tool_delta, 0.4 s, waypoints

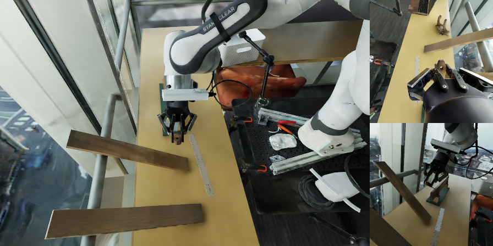R -26 594 372, -1 76 -65, -98 -14 -15, 31. Camera 827, 0 80 60, 100 0 0

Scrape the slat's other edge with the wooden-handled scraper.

R502493498498499503469
